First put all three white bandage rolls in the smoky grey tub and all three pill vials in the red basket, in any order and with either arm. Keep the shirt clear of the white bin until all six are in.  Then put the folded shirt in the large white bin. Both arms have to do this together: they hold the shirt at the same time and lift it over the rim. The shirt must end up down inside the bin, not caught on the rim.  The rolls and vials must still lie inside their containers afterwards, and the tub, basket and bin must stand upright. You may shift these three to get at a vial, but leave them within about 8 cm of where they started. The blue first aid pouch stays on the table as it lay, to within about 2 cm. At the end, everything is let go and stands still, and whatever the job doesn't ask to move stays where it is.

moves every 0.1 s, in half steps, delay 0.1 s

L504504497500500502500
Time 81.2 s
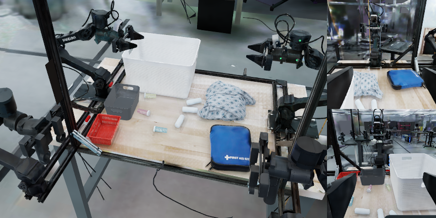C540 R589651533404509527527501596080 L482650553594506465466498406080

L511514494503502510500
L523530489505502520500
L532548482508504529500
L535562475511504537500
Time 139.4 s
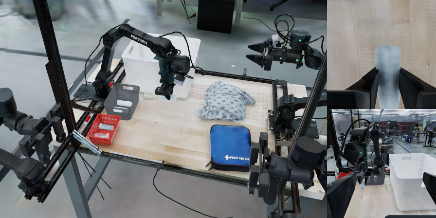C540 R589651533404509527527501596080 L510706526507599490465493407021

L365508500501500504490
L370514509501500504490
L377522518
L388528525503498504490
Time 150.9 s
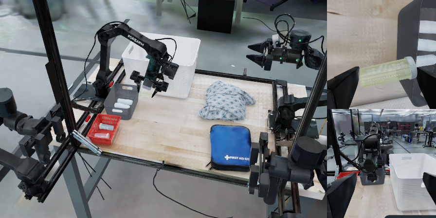C540 R589651533404509527528501596080 L487714537466594500408467519065

L490468459485496506490
L496490486
hold
hold
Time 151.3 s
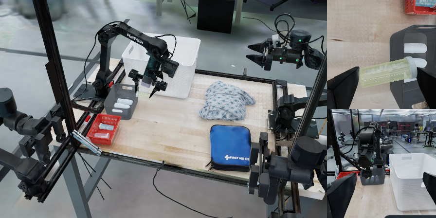C540 R589651533404509527528501596080 L486710532463593494408465520065

hold
hold
L492502489
L477508467
L454516440502500498490
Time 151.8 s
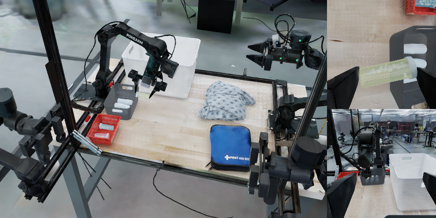C540 R589651533404509527528501596080 L485710530463593494408465520065

L429522419
L407528411
L392528416
L388526428498500502490
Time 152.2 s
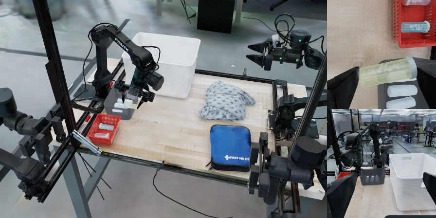C540 R589651533404509527528501596080 L470715515465593495408466519065

L394524448
L413520465
L443512483500500502490
L477504495
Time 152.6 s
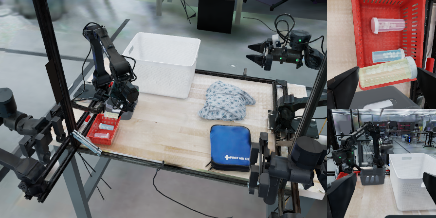C540 R589651533404509527528501596080 L449719504464593495408465519065

L496500499
hold
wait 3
L495518493
L481554476
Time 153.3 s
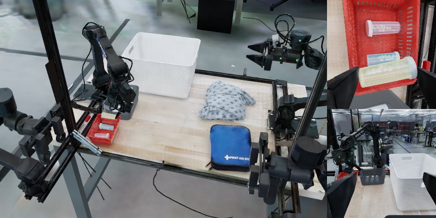C540 R589651533404509527528501596080 L448720504463593495408465520065

L463582467
L466570474
L483534490
L496508501
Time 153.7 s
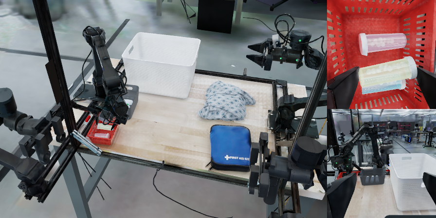C540 R589651533404509527528501596080 L443732499464593494408465520065

hold
hold
hold
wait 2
L500500500498500500514
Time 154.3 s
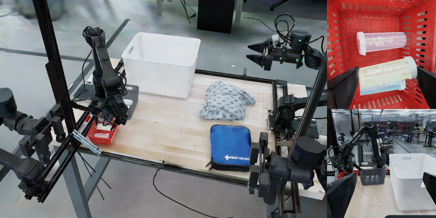C540 R589651533404509527528501596080 L443732499463593495408465519065

L500500500500500500507
L500500500500500500505
hold
hold
